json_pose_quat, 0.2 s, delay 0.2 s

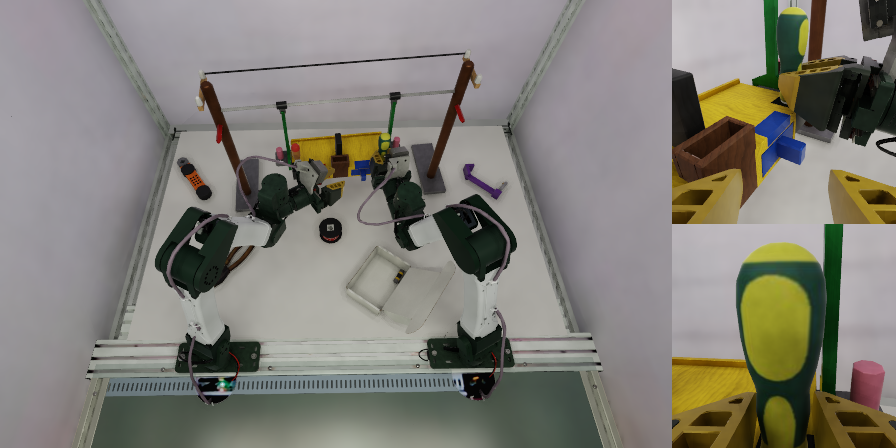R 478 -114 182, 97 21 13, 22 -97 -4, 26. L 405 12 174, 54 -84 -5, -84 -54 0, 43. Camera -172 10 950, 50 0 -87, -1 -100 -1
{"right": {"position": [0.478, -0.114, 0.182], "rotation": [0.096, -0.655, -0.060, -0.747], "gripper": 0.026}, "left": {"position": [0.405, 0.012, 0.174], "rotation": [0.330, 0.637, -0.346, 0.605], "gripper": 0.043}}

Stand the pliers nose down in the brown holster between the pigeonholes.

{"right": {"position": [0.478, -0.114, 0.181], "rotation": [0.093, -0.657, -0.062, -0.746], "gripper": 0.046}, "left": {"position": [0.363, 0.050, 0.177], "rotation": [0.312, 0.679, -0.352, 0.563], "gripper": 0.044}}
